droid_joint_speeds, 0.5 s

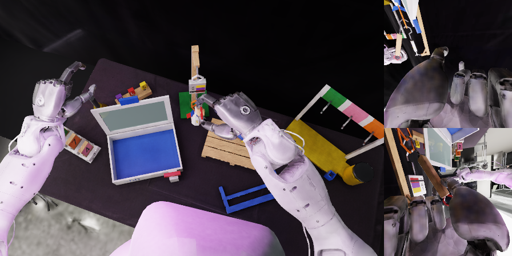R joints 63 -31 34 98 -110 9 2, 472 91 322, 12 75 -65, -80 -31 -51, 17, tips -48 -81 193, -45 -107 194, -27 -77 97, -7 -80 91, 11 -88 81. L joints -11 -63 101 97 -98 -38 12, 484 431 311, 87 -35 -34, 48 49 73, 49, tips -53 66 196, -52 124 196, -27 77 97, -6 80 92, 12 87 83. Camera 179 28 1032, 32 10 -94, 28 -96 0

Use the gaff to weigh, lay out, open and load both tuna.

[0.05, 0.00, 0.03, 0.03, 0.05, 0.07, -0.04, 1.00, 0.000, 0.000, 0.000, 0.000, 0.000, 0.000, 0.000, 0.000, 0.000, 0.000, 0.000, 0.000, 0.000, 0.000, 0.000, 0.00, 0.00, 0.00, 0.00, 0.00, 0.00, 0.00, 0.48, 0.000, 0.000, 0.000, 0.000, 0.000, 0.000, 0.000, 0.000, 0.000, 0.000, 0.000, 0.000, 0.000, 0.000, 0.000]
